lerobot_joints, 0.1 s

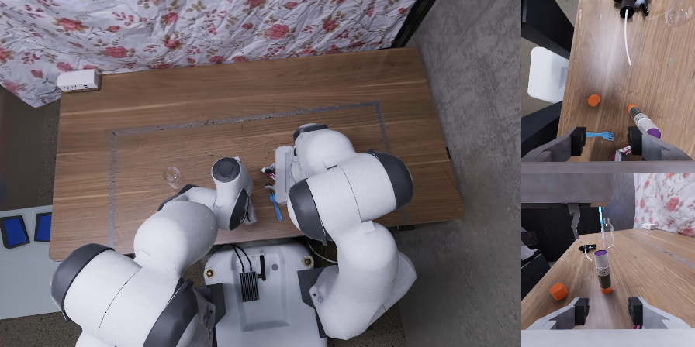R joints 28 24 -22 -146 99 115 -114, 392 -81 73, 10 85 -52, 98 -17 -8, 44. L joints -34 1 -3 -157 -17 160 -76, 326 10 135, -2 -11 -99, 98 17 -4, 45. Camera 75 -7 1195, 29 -4 -96, -15 -99 0
{"right_j1.pos": 28.5, "right_j2.pos": 23.8, "right_j3.pos": -21.6, "right_j4.pos": -146.0, "right_j5.pos": 99.2, "right_j6.pos": 115.4, "right_j7.pos": -114.3, "right_grip.pos": 56, "left_j1.pos": -33.7, "left_j2.pos": 1.1, "left_j3.pos": -2.8, "left_j4.pos": -156.7, "left_j5.pos": -16.8, "left_j6.pos": 159.6, "left_j7.pos": -75.9, "left_grip.pos": 57}

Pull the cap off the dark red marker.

{"right_j1.pos": 30.5, "right_j2.pos": 20.5, "right_j3.pos": -21.8, "right_j4.pos": -149.3, "right_j5.pos": 103.5, "right_j6.pos": 123.6, "right_j7.pos": -112.0, "right_grip.pos": 58, "left_j1.pos": -31.1, "left_j2.pos": 4.3, "left_j3.pos": -2.3, "left_j4.pos": -150.0, "left_j5.pos": -22.9, "left_j6.pos": 154.7, "left_j7.pos": -59.3, "left_grip.pos": 58}
